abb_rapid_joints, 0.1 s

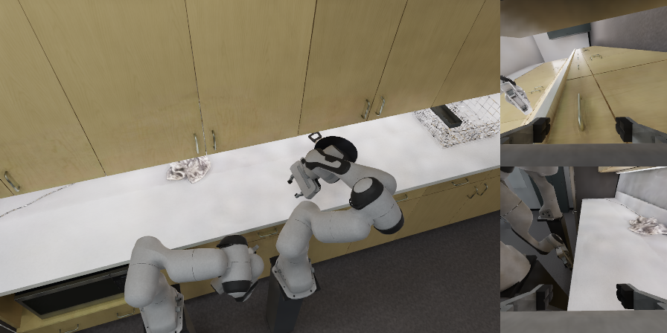R joints -137 46 92 -154 -12 120 -67, 299 -407 180, -4 70 -71, 100 2 -3, 76. L joints -105 80 17 -117 141 86 -57, 189 -183 -130, 48 -87 3, 18 7 -98, 78. Camera -616 84 1541, 62 -18 -76, -28 -96 0
T_ROB_R: MoveAbsJ [-136.5,46.2,92.0,-154.1,-12.3,120.4,-67.3], vmax, fine, tool0;
T_ROB_R: g_MoveTo 76.0;
T_ROB_L: MoveAbsJ [-104.9,79.8,17.0,-117.2,140.5,86.4,-57.1], vmax, fine, tool0;
T_ROB_L: g_MoveTo 78.0;

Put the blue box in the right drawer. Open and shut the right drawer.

T_ROB_R: g_MoveTo 77.7;
T_ROB_L: MoveAbsJ [-104.7,78.8,16.7,-117.9,140.1,85.6,-58.6], vmax, fine, tool0;
T_ROB_L: g_MoveTo 77.6;
